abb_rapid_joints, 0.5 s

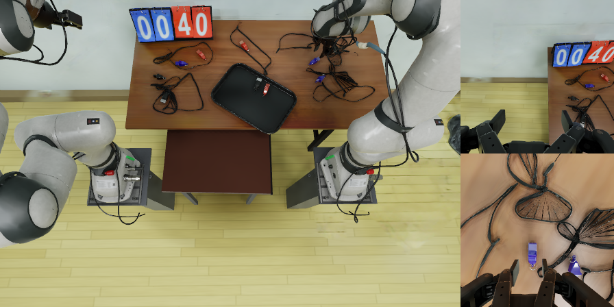R joints 6 19 -1 -133 1 152 63, 520 -410 72, 0 0 -100, -85 -53 0, 41. L joints 8 -64 3 -164 -2 128 10, 347 515 399, 47 1 -88, 1 -100 -1, 89. Camera -275 14 1048, 30 -1 -95, -1 -100 1
T_ROB_R: MoveAbsJ [6.1,19.0,-0.6,-133.2,0.7,152.1,62.7], vmax, fine, tool0;
T_ROB_R: g_MoveTo 40.9;
T_ROB_L: MoveAbsJ [8.0,-64.1,2.8,-164.0,-1.7,127.9,9.9], vmax, fine, tool0;
T_ROB_L: g_MoveTo 89.2;

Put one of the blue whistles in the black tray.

T_ROB_R: MoveAbsJ [6.4,20.4,-0.7,-133.0,1.1,153.3,63.1], vmax, fine, tool0;
T_ROB_R: g_MoveTo 40.4;
